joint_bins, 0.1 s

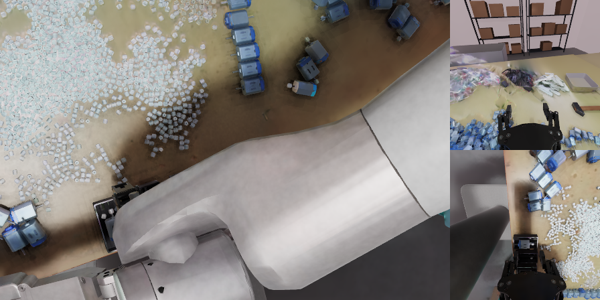R joints 95 -1 -116 -111 126 56 -36, 195 39 54, 0 0 -100, 100 -1 0, 46. L joints -11 16 -1 -116 -18 52 0, 570 232 254, 96 -13 -26, -14 -99 -1, 70. Camera 346 94 694, -16 -26 -95, -27 -91 30

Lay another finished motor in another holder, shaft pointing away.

128 138 127 123 118 132 135 174 128 128 128 128 128 128 128 255
